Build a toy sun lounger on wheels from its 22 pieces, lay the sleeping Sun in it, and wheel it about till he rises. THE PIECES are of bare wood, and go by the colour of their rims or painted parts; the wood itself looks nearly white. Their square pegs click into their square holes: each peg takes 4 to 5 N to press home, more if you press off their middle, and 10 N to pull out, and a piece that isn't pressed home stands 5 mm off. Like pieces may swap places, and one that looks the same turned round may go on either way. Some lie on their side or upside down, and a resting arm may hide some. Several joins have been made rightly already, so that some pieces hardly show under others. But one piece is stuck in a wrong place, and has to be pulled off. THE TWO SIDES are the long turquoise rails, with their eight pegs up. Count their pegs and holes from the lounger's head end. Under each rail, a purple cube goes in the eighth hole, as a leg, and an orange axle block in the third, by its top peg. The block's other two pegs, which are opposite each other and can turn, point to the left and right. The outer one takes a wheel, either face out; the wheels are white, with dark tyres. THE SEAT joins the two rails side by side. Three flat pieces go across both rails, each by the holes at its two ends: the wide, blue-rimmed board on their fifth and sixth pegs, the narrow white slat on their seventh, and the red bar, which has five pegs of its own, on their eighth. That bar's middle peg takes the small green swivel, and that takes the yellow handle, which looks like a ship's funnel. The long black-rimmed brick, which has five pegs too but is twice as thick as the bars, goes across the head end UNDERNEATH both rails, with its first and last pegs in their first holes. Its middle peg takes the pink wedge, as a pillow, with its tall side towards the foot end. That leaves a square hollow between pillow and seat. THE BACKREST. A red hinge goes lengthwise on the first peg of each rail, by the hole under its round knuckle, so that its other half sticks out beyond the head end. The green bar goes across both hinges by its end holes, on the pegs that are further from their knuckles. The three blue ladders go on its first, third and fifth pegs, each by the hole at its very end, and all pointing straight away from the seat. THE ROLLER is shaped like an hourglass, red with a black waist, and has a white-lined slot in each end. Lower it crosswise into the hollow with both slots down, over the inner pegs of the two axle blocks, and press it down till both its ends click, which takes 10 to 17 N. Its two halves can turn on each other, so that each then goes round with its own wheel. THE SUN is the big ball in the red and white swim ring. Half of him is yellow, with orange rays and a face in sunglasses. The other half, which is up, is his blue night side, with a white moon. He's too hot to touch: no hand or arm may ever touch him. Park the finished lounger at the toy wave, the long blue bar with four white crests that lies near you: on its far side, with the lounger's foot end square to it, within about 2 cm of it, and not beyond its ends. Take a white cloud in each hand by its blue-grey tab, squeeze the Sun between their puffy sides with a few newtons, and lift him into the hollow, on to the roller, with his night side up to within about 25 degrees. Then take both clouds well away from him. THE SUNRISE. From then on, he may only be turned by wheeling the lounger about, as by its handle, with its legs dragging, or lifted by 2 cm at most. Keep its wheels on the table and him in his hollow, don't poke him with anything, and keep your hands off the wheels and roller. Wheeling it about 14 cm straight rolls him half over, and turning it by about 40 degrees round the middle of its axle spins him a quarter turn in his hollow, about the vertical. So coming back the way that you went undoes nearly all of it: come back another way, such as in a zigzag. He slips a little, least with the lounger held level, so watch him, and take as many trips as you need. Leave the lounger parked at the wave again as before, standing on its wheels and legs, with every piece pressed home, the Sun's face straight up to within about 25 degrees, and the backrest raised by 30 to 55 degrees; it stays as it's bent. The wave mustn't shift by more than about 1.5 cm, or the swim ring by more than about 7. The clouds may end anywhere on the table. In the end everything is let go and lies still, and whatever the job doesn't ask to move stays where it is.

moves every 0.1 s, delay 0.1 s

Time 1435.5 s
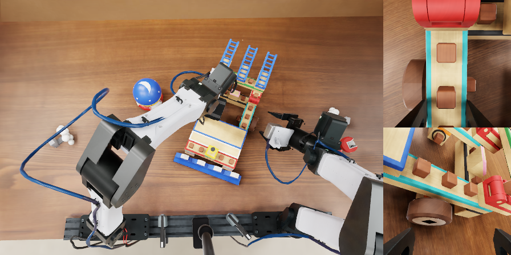C572 R557683318441552562528440575068 L513686332513594531592500461031

L500481502505496498490
L500481503505497498490
L501481504505498498490
L502482506505499498490
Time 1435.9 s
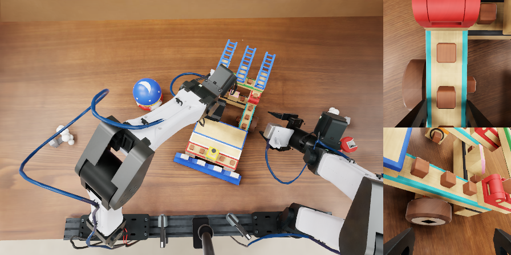C572 R557683318441552562528440575068 L513686330512594532593500463031

L502482507505499498490
L502482508505500497490
L503483508505500497490
L504485507504500496490
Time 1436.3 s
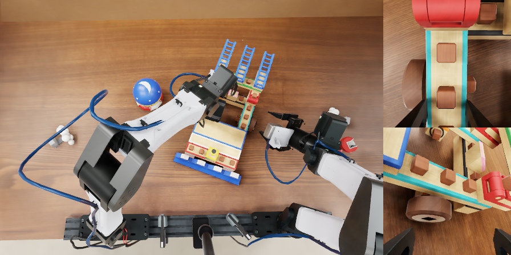C572 R557683318441552562528440575068 L512685331511594533593502465031

L506488505503501496490
L506491504502501496490
L506495503501501497490
L505497502
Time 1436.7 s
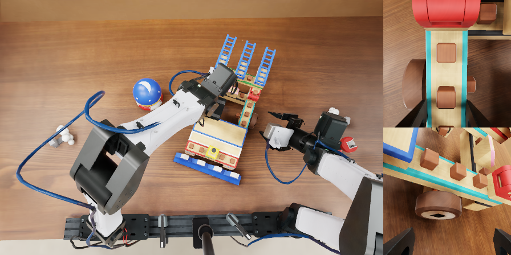C572 R557683318441552562528440575068 L512682332511593536594502465031

L504498501
L504498501
L504498501
L503498501
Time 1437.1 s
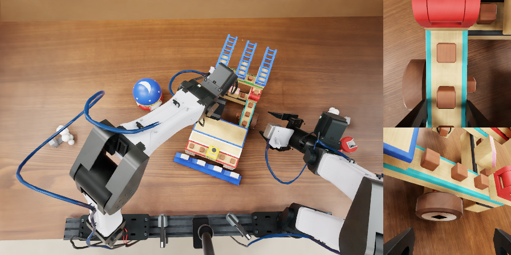C572 R557683318441552562528440575068 L513682331513593536593501464031

L502498502
L502498502
L502498502
L502498502
L502498502
L502498502
L501499502
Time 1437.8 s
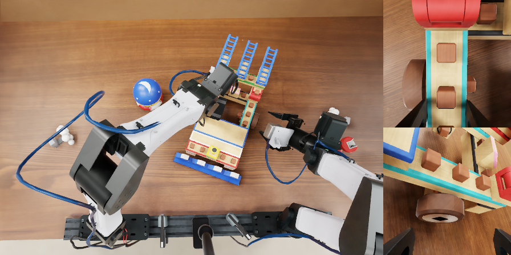C572 R557683318441552562528440575068 L513682332513592536593501464031

hold
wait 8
L499506500
L499510500
L499510499
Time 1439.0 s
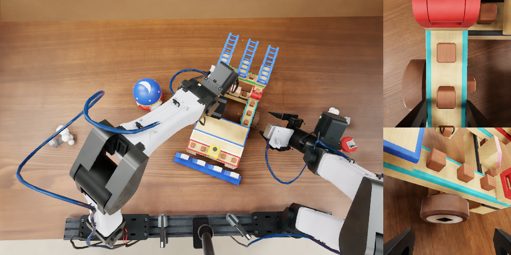C572 R557683318441552562528440575068 L514681332514592537593500464031

L497514497
L496518495497500502490
L495519495497500502490
L494522493496500503490
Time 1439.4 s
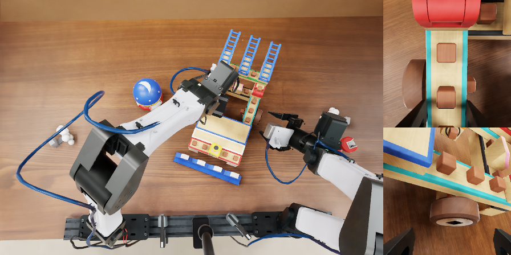C572 R557683318441552562528440575068 L515680334516591539593499464031

L493526491496500504490
L492528491495500504490
L491530490495500504490
L490531489494500505490
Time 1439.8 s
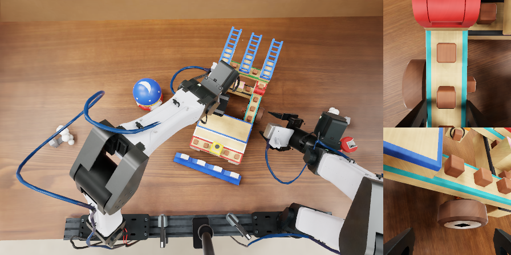C572 R557683318441552562528440575068 L516680335518589541593498464031

L490530488494500505490
L490529488494500505517
L490529488494500505517
L490528488494500505515
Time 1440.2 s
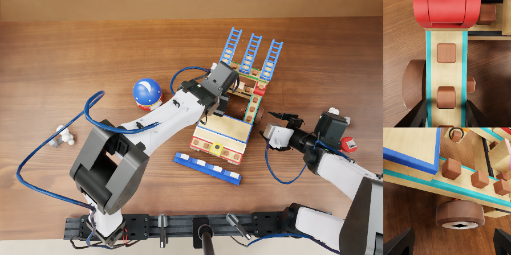C572 R557683318441552562528440575068 L517680335519589542593497464039

L485531485492499508500
L487527488493499507500
L490522492495499506500
L493517494496500504500
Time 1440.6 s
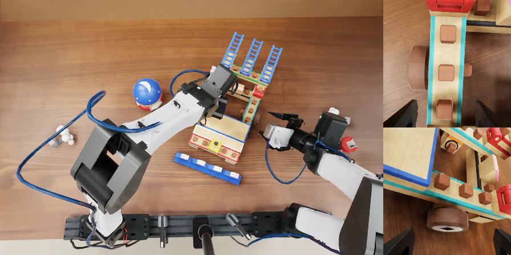C572 R557683318441552562528440575068 L515683333518591539593497464047

L495511496497500503500
L495510496498500503500
L495509497498500503500
L495509497498500503500
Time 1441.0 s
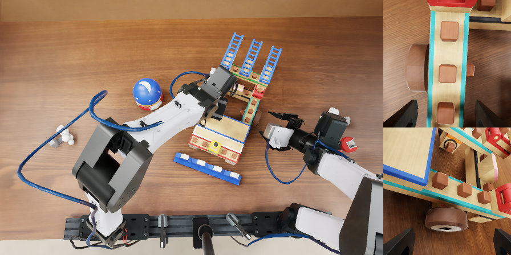C572 R557683318441552562528440575068 L515684333517591538593498464047

L496508497498500503500
L496506498
L497502499
L500497502
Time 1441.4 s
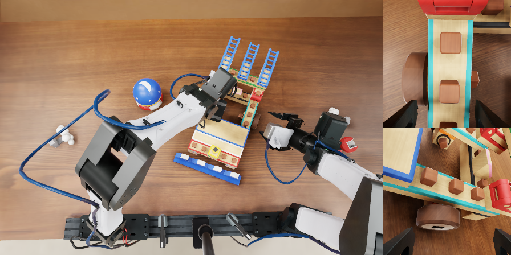C572 R557683318441552562528440575068 L514687332515592536593499464047

L499497502
L499497502
L499497502
L500497502
L500497502
L500497502
L500497502
L500497502
L501495500501501500500
L503493498501502500500
L503494499501502500460
L504494499501502500460
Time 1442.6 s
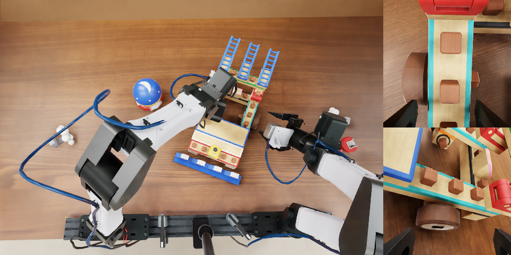C572 R557683318441552562528440575068 L514687332514592536593499464039

L504494500501502499469
L504494500501502499469
L504494500501502499469
L504494500
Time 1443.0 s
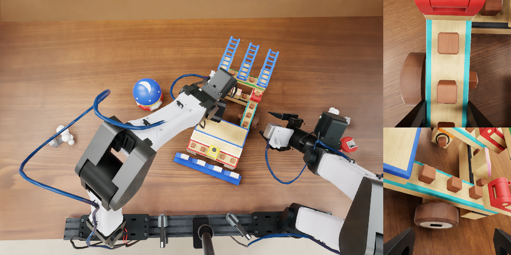C572 R557683318441552562528440575068 L514687332514592535593500464031

L504494500
L504494500
L503494501
L502494501
L502494501
L503494501
L503494502
L502495502
L503495503
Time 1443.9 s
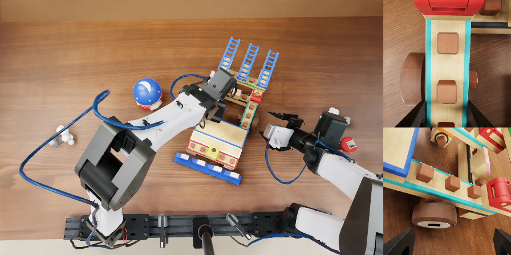C572 R557683318441552562528440575068 L514687331514593535593500463031

L502495503
L502495502
L502496502
L502496502
L502496502
L502496502
L502496502
L502496502
L502496502
L502496502
L502496502
L502496502
L501498501501500500514
L501501500500500500514
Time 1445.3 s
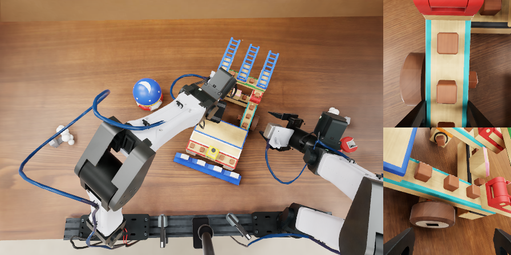C572 R557683318441552562528440575068 L514687331514593534593500462031

L500498500500500500512
L500499497
L498502495497499501500
L497503493497499501500
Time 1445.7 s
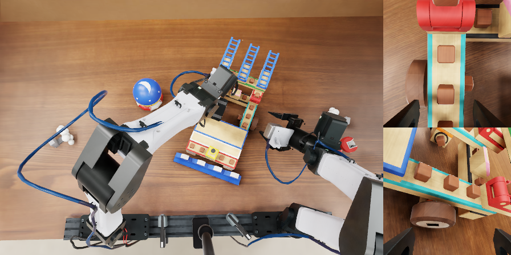C572 R557683318441552562528440575068 L514684332515592537592500462044

L497506493497499501500
L497508493496499501500
L497511493496499502500
L497512493496499502500
